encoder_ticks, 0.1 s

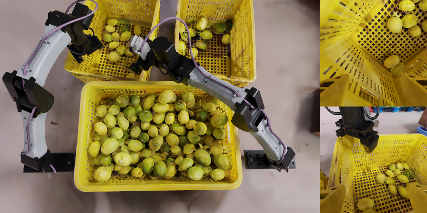R joints 51 148 133 -7 -11 -11, 421 110 349, 42 83 -37, 90 -41 11, 83. L joints -22 139 135 -81 -2 -57, 454 293 278, 8 0 -100, 58 -81 5, 69. Camera 43 10 1070, 22 -1 -98, -1 -100 1
2633,3737,3566,1968,1927,1925,83,1801,3632,3580,1126,2029,1398,69

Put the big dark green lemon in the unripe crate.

2650,3638,3567,1836,1936,1826,84,1801,3550,3486,1141,2028,1398,69
